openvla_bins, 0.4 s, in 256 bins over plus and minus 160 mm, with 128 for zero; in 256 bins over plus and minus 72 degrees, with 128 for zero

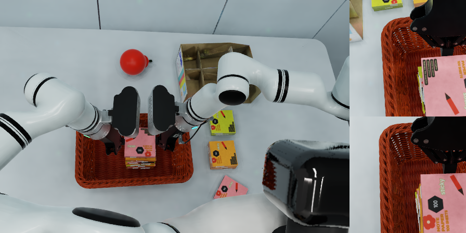R -41 65 839, -45 40 80, -2 -90 44, 0. L -138 64 820, 17 30 94, 0 95 -31, 0. Camera 928, 15 -40 -91

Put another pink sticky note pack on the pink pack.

136 132 128 128 129 130 0 135 130 129 128 129 130 0
